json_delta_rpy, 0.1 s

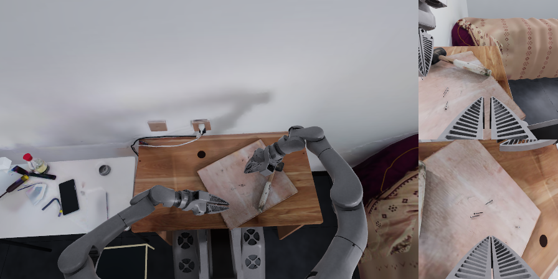R 551 -146 79, -2 49 -87, 41 80 44, 0. L 383 -32 91, -4 -84 -54, -100 5 0, 11. Camera 80 50 1302, 47 -2 -88, -6 -100 -1

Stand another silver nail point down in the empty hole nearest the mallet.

{"right": {"position": {"x": 4.6, "y": 1.8, "z": 0.6}, "rotation": {"roll": -1.4, "pitch": -4.5, "yaw": 4.3}}, "left": {"grip": 0.10}}
